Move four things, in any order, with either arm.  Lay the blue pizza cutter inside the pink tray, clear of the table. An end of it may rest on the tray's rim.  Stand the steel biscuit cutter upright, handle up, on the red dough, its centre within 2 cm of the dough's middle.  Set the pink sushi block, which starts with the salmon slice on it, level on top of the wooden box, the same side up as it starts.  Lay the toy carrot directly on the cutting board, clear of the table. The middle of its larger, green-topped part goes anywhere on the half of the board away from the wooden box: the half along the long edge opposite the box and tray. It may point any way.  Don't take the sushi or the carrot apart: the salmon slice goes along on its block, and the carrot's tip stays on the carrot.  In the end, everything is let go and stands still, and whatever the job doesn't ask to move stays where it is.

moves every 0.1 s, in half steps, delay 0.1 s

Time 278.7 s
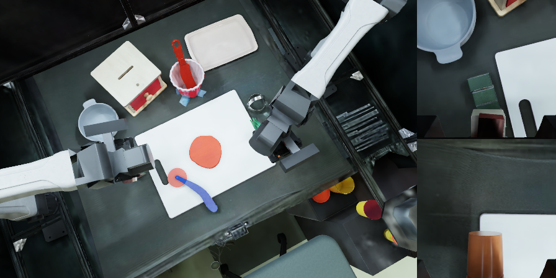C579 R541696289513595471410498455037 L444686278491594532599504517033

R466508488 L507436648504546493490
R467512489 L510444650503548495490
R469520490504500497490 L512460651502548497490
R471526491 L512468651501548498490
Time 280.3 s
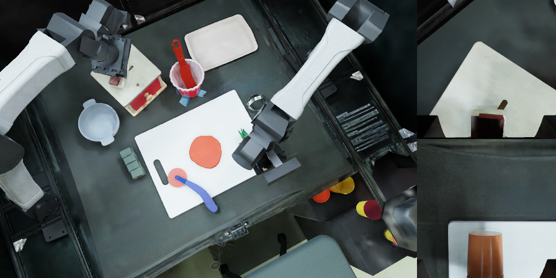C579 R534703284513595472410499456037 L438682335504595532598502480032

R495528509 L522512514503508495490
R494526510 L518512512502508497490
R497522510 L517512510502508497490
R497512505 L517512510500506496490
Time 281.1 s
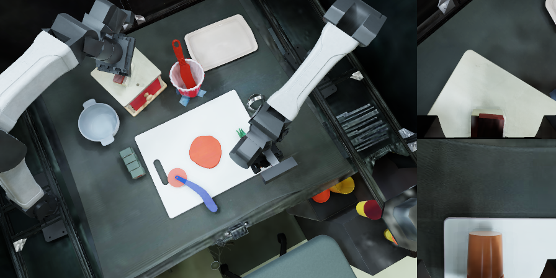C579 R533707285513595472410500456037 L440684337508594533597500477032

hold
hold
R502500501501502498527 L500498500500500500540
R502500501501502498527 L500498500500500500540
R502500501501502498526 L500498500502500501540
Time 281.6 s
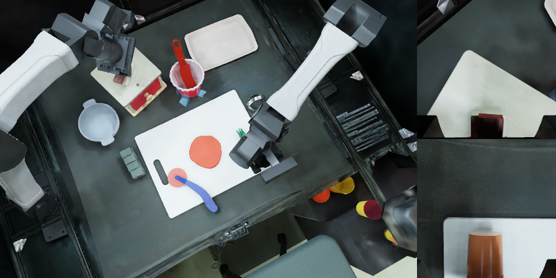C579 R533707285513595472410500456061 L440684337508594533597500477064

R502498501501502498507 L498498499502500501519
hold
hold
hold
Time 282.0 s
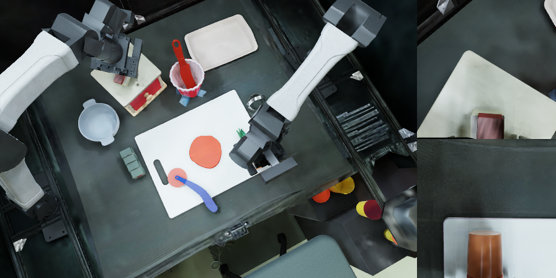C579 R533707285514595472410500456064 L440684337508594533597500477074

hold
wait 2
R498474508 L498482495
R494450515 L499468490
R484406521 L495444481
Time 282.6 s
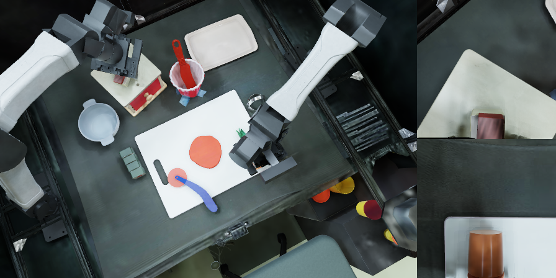C579 R533706286514595474410502457064 L440685337508594533597500477074

R477370524496496503500 L492420470
R458370488486490504500 L481402455505502498500
R447386455478486502500 L475390442511504497500
R438442418472482496500 L462396428516508495500
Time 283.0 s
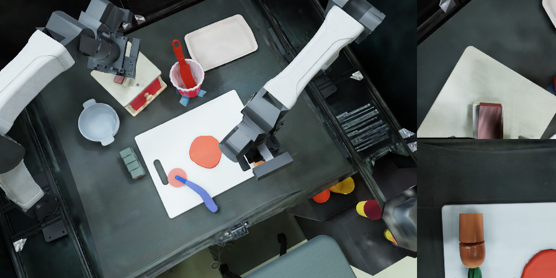C579 R523687284510594468409496458064 L439676334509593534597499476074

R436500398474478490500 L450418417518510496500
R427542402474478485500 L442448415519512499500
R415548407471478486500 L446462429523512497500
R405528420469480490500 L457466446528512495500
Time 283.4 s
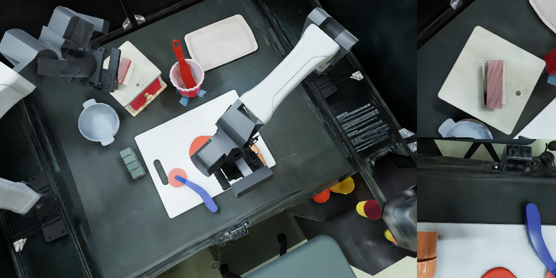C579 R509692269517590459412495453064 L430667319513591540596499471074

R405510429467482493500 L463466459529512493500
R434500445472482496500 L475468475526510494500
R464500462479484493500 L484472484522508494500
R499500477487486490500 L495480497515504497500
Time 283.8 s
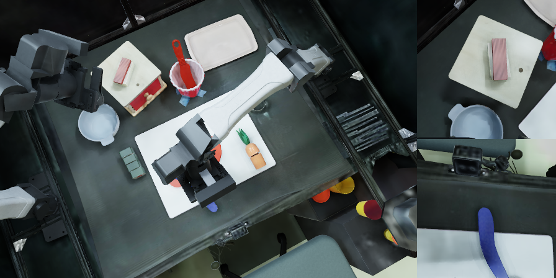C579 R492694260518584448413489451064 L425664312519585548594499466074

R513498484490488492500 L499488502510502499500
R518498492494490494500 L500490504507502499500
R516496493496492495500 L498490503506500501500
R513496493496492495500 L497492501
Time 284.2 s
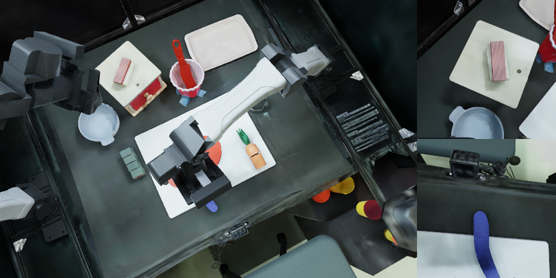C579 R492695259521582447414490449064 L425663312520584550593499464074

R511496492495492497500 L497490501
R507498492497494498500 L497490501
R506500494 L497492501
R504502497 L498492499
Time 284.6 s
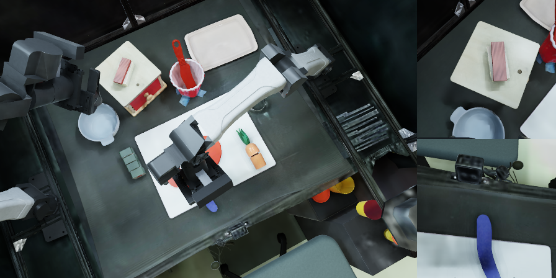C579 R493694259524581447416490447064 L425663312519584551593500465074

L500496500
hold
hold
hold
R497510489498502503477
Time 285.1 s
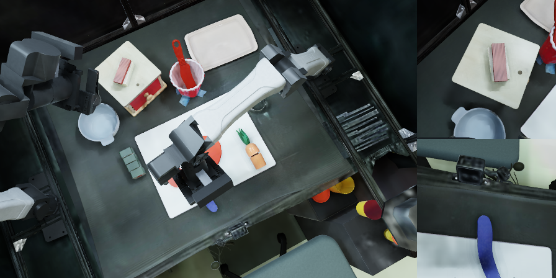C579 R493694259524581446416490447064 L425662312519583552594500465074

R492518477495504504477
R497534469495504504490
R505548462498504503510
R514556458
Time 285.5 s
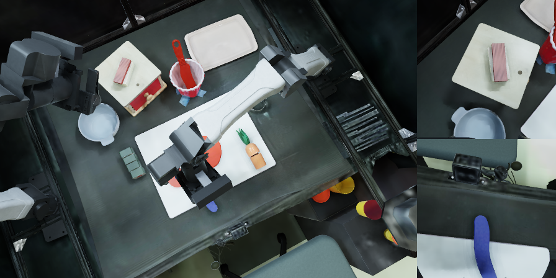C579 R494698256524580446416489447041 L425662312519583552594500465074

R516556459
R510548466500504500500
R503542474501506503500
R496532482501506503500
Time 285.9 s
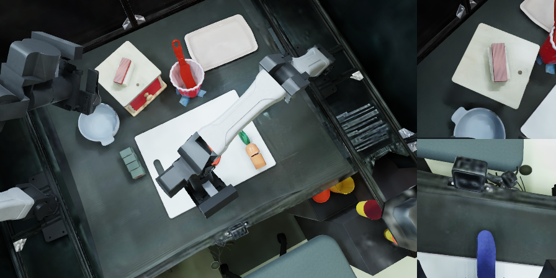C579 R497704252525580446416490446040 L425662312519583552594500465074

R496526486501506503500
R497522489501506503500
R498520492502506501500
R498518495
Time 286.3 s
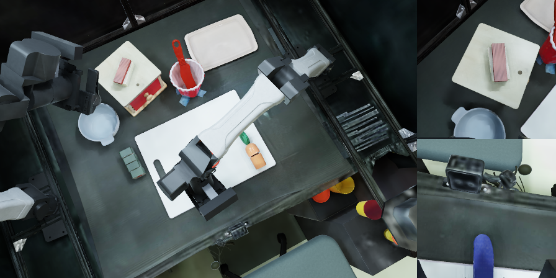C579 R497705250525580445416490447040 L425662312519583552594500465074

R500516496
R498514495
R497512496
R498512495
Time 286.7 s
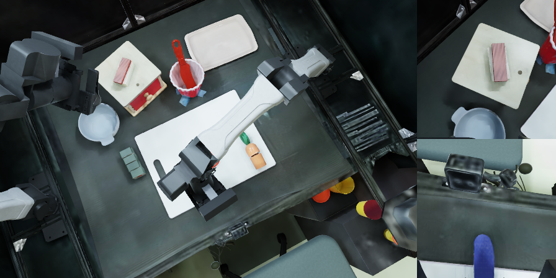C579 R497706250525580445415490447040 L425662312519583552594500465074

R499512497
R500510500
R496506503
R494502503
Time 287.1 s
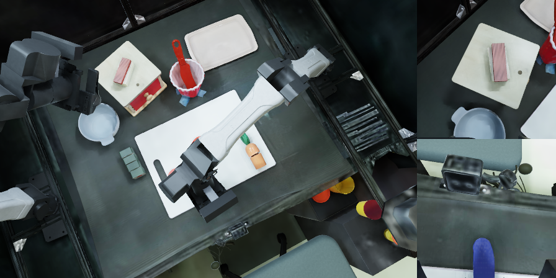C579 R497707249524580445415490448040 L425662312519583552594500465074

R495500504
R496500503
hold
hold
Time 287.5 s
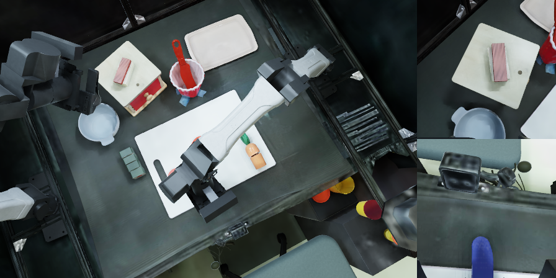C579 R497707250523581446415490449040 L425662312519583552594500465074

R499500502500500500460
R499500502500500500460
R499500502500500500474
R499500502500500500479
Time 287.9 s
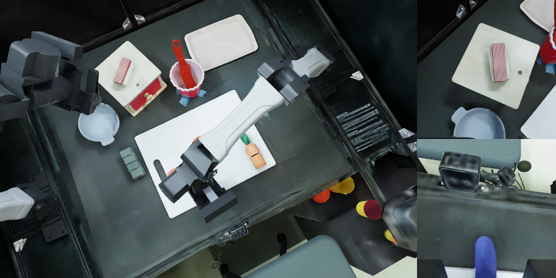C579 R497707250523581446415490449022 L425662312519583552594500465074

R499500502500500500479
R502500501500500500479
R504480505
R508460507
R511430513
R515402518
R516392516
R510384510495498504490
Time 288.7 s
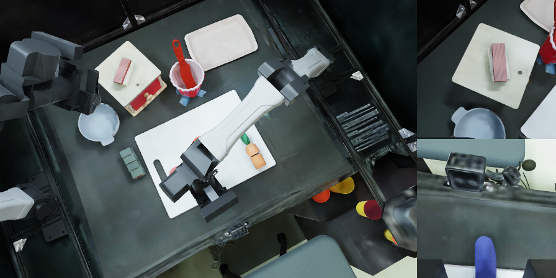C579 R499705251526582448415494448022 L425662312519583552594500465074

R506396506493498508490
R504410505493498508490
R505424503493498508490
R502430501493498508490
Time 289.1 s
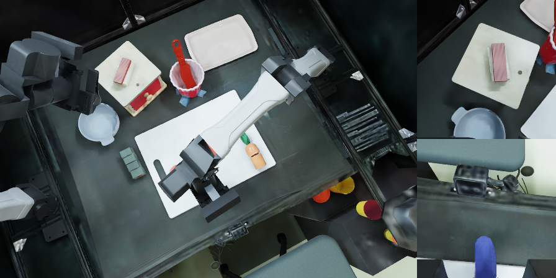C579 R500701252526582449414495448022 L425662312519583552594500465074

R500430500492498510490
R498430499492500510490
R497434498492500510490
R496448495493500508490
